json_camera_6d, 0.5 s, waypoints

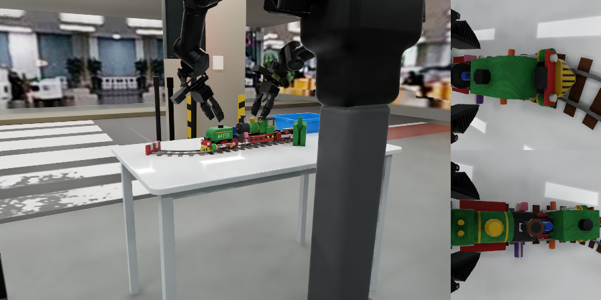R 151 -163 1549, -41 91 -5, -54 -20 82, 65. L -41 -131 1427, 42 76 49, -58 -19 80, 67. Camera 344, 0 -97 -23
{"right": {"position": [0.151, -0.163, 1.549], "rotation": [-0.735, -0.358, -0.576, -0.543, -0.199, 0.816], "gripper": 0.065}, "left": {"position": [-0.041, -0.131, 1.427], "rotation": [-0.700, 0.618, -0.359, -0.575, -0.188, 0.796], "gripper": 0.067}}

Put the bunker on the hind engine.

{"right": {"position": [0.182, -0.202, 1.542], "rotation": [-0.679, -0.311, -0.665, -0.638, -0.197, 0.744], "gripper": 0.076}, "left": {"position": [-0.041, -0.131, 1.427], "rotation": [-0.699, 0.619, -0.359, -0.576, -0.189, 0.796], "gripper": 0.067}}
